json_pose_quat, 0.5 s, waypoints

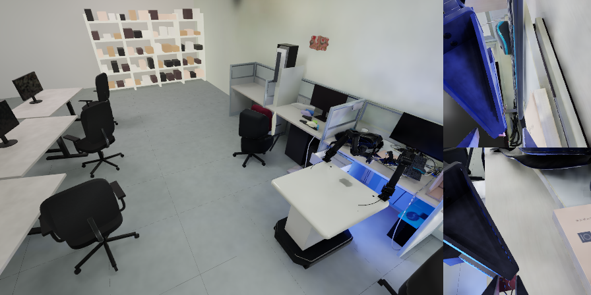R 390 -13 425, 15 91 -38, 99 -17 -2, 15. L 387 10 422, 63 -77 -11, 1 14 -99, 36. Camera -1858 -800 1719, 38 74 -55, 89 -45 0
{"right": {"position": [0.390, -0.013, 0.425], "rotation": [0.364, -0.638, -0.534, -0.419], "gripper": 0.015}, "left": {"position": [0.387, 0.010, 0.422], "rotation": [0.255, -0.217, 0.711, -0.618], "gripper": 0.036}}

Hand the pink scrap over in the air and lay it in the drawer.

{"right": {"position": [0.389, -0.013, 0.425], "rotation": [0.364, -0.638, -0.533, -0.419], "gripper": 0.000}, "left": {"position": [0.386, 0.009, 0.420], "rotation": [0.254, -0.217, 0.710, -0.619], "gripper": 0.018}}
